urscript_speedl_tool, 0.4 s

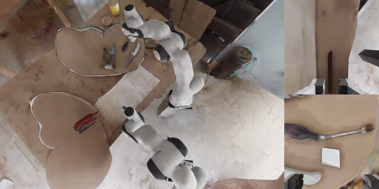R -85 1109 879, 4 100 4, 15 -5 99, 78. L -90 1255 126, 0 100 0, 75 0 -66, 17. Camera 1289, 0 97 25, 100 0 0

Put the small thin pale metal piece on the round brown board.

speedl(in_tool([0.000, 0.000, 0.000, 0.00, 0.00, 0.00]), a=5) # right
rq_move(1) # right
speedl(in_tool([0.010, 0.000, 0.025, 0.00, 0.00, 0.00]), a=5) # left
rq_move(189) # left
